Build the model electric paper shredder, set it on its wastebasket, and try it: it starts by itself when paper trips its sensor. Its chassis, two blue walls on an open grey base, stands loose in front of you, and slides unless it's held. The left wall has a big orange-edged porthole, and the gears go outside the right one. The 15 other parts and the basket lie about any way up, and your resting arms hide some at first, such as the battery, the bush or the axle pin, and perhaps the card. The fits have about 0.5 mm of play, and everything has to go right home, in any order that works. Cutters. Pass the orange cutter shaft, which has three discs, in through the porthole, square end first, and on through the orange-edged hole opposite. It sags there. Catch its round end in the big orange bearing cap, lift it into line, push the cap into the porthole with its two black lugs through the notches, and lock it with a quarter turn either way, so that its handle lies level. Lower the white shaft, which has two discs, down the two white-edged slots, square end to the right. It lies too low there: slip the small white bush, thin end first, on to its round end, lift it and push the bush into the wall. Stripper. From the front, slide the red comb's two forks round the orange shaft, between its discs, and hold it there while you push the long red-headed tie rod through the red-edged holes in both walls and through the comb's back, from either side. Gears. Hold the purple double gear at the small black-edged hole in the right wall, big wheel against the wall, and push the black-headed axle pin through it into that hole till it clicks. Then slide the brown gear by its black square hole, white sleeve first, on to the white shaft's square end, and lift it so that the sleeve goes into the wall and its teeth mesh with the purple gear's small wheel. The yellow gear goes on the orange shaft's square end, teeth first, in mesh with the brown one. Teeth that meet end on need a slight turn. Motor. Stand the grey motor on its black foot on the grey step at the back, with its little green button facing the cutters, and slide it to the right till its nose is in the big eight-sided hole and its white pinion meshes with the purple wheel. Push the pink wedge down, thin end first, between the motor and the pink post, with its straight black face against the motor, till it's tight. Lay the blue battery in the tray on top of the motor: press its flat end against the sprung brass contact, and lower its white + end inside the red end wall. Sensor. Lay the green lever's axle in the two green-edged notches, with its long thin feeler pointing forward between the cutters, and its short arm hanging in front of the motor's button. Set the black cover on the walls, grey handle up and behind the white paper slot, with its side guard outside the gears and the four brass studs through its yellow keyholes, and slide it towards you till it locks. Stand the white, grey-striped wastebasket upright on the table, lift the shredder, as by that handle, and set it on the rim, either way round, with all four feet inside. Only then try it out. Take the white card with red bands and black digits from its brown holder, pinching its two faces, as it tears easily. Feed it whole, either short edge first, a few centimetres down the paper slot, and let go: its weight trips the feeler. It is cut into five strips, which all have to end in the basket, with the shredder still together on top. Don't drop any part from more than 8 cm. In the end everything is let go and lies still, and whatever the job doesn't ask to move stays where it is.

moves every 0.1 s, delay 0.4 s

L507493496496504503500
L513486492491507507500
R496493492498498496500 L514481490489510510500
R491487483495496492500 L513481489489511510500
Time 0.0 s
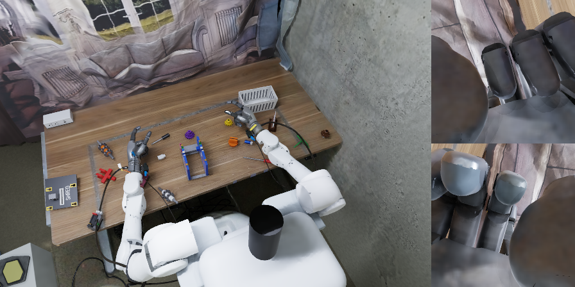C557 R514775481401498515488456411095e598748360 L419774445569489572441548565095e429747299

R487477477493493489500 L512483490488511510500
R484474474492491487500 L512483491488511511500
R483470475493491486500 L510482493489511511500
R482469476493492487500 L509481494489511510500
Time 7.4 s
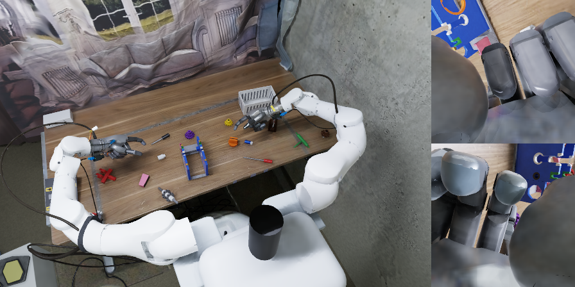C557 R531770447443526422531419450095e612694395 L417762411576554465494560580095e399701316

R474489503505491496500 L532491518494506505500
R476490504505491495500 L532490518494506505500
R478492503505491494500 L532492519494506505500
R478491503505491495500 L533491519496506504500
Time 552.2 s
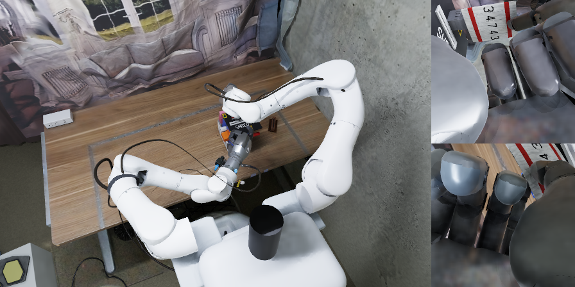C557 R524736450560577521533500406001e588645400 L519744422459529587572451550093e427702355

R500508500
R500505500
R500502500
hold
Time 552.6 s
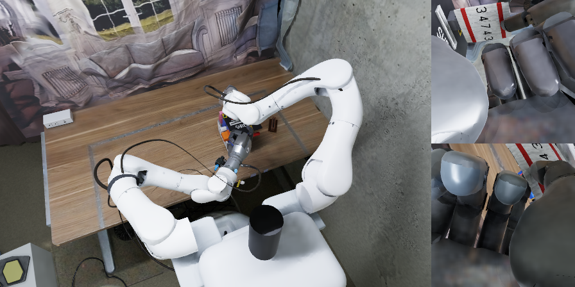C557 R524738450560577522534501406001e586645400 L519744422459529587572451550093e427702355

hold
hold
R501502500502501501500
R501505500503503502500
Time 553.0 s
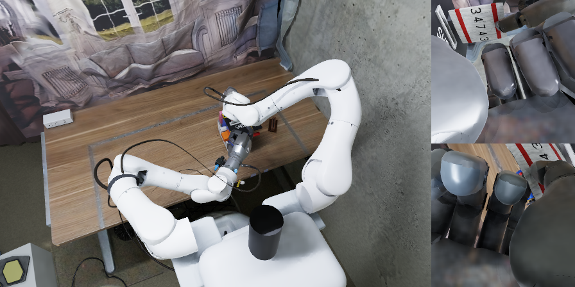C557 R524739450561577522533500406001e585646401 L519744422459529587572451550093e427702355

R503508498503504502500
R503509497503504502500
R502506497
R501504498
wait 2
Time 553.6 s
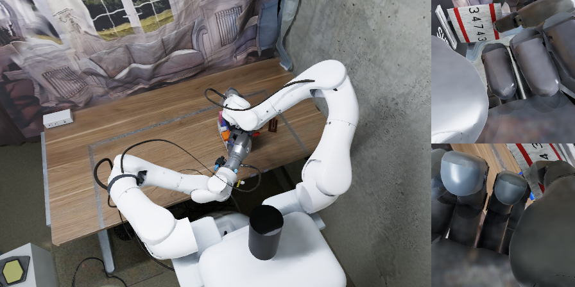C557 R524741450559577523528507404001e583647402 L519744422459529587572451550093e427702355

hold
R500502500
R500503500
R500504500
R500504500
R500505500
R501505500
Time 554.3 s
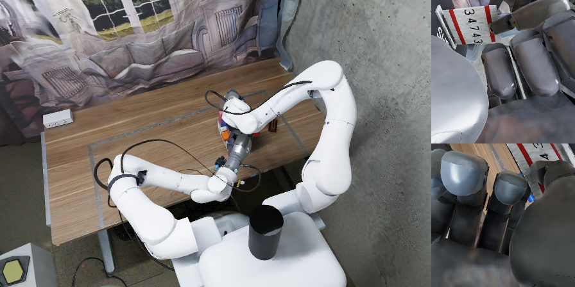C557 R524742450559577523528507404001e582648402 L519744422459529587572451550093e427702355

R501506500
R501505501
R501506500
R501506500
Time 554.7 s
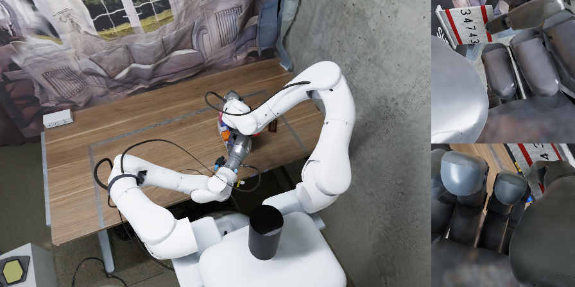C557 R524744450559577523528507404001e581649403 L519744422459529587572451550093e427702355

R501506500
R501506500
R501506500
R501506500
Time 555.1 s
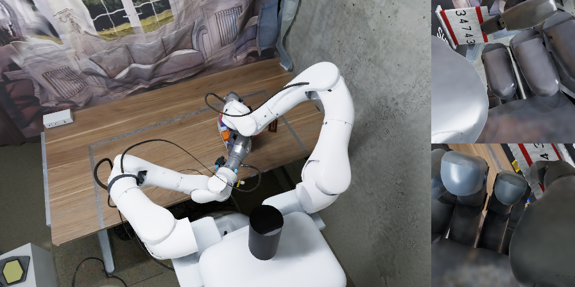C557 R524746450559577523528507404001e581650403 L519744422459529587572451550093e427702355

R501504500
hold
hold
hold
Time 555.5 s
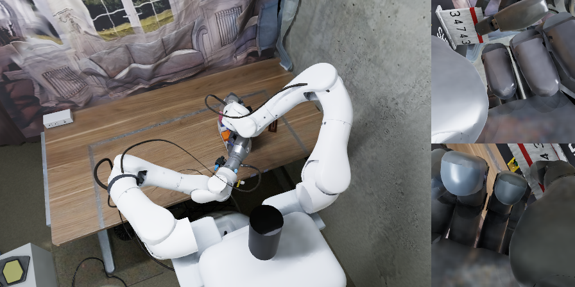C557 R524748450559577523528507404001e580651404 L519744422459529587572451550093e427702355

R501500500500500500526
R500500500500500500526
R500500500500500500517
hold
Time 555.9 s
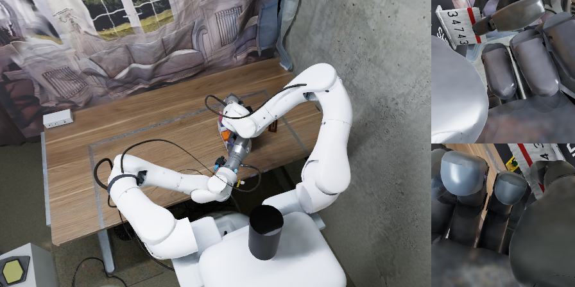C557 R524748450559577523528507404001e580652404 L519744422459529587572451550093e427702355

hold
hold
R499495500
R500491500
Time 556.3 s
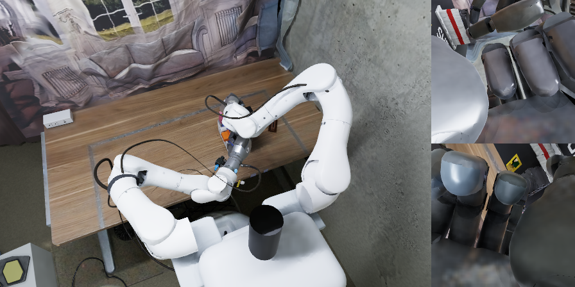C557 R524748450559577523528507404023e580652404 L519744422459529587572451550093e427702355

R500485500
R500482499
R499474500
R499468500
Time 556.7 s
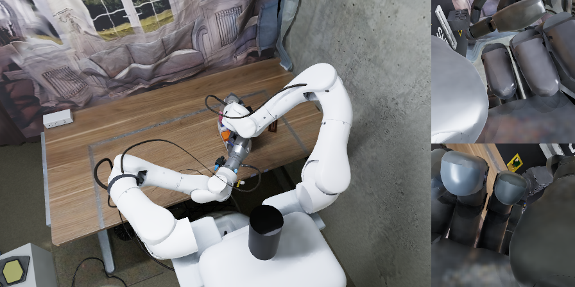C557 R524747450559577523528507404024e581651403 L519744422459529587572451550093e427702355

R498477501
R498490500
hold
hold
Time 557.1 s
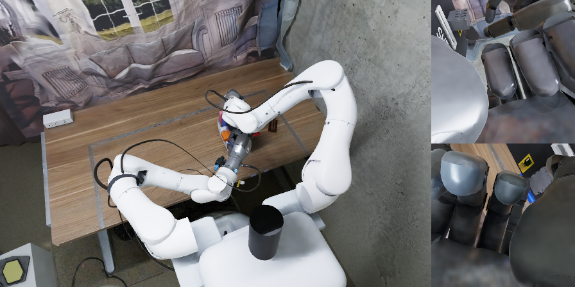C557 R525738450559577522528506404024e583647402 L519744422459529587572451550093e427702355

hold
hold
hold
hold
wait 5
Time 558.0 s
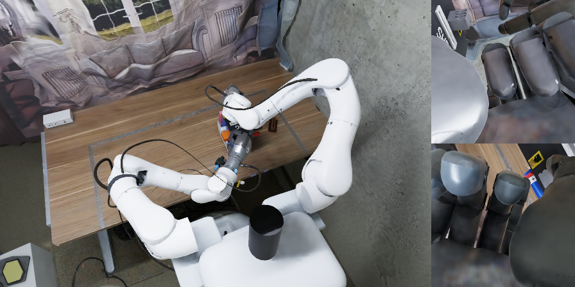C557 R524735450558578522527507404024e586645400 L519745422458529586571452551093e429703356

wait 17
R496496498500503507500 L506507492497498501500
R493493497499507514500 L512513484495497503500
R490492497500506516500 L521506473494497503500
R489494498501504515500 L523497468494497503500e516527498
R491495498501503513500 L525491468495498503500e510548481
R491495499502503514500 L522497468493496502500
R490495500503503515500 L520503468491494502500
R492497500502502512500 L516508471491495500500
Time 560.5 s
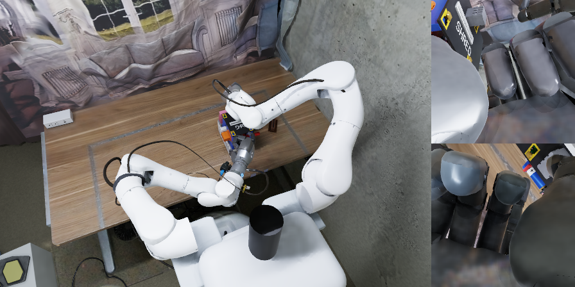C557 R522733449545587519519511402024e590649401 L524747414453532582572460557093e433711354

R494500499502502511500 L507521488492496499500
R494501500503501511500e519551502 L500532504494497499500e512532462
R495506499501502513500 L494536516496497502500e506522469
R497508498499501508500 L493528509496497502500
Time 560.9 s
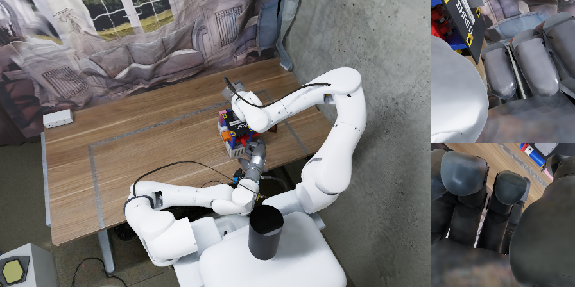C557 R519730450529593521513518402024e597658401 L532745403447534578571468563093e439733341

R496503500501500508500 L493525511498498501500
R494499504504500510500 L494527516499499500500e501509484
R494500505504500512500 L490535519498498502500e502510482
R496503502502500508500 L492526511498498501500
